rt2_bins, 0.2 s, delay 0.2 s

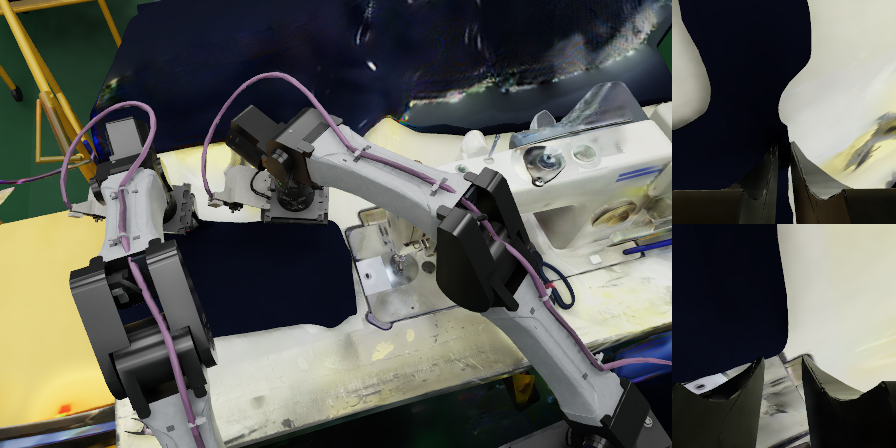R 459 0 62, 27 -3 -96, 89 -37 26, 28. L 540 202 34, 38 0 -92, 85 -38 35, 9. Camera 7 136 783, 50 -19 -85, -35 -94 0

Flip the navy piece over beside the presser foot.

0 117 127 144 134 127 121 174 127 125 128 128 127 119 255
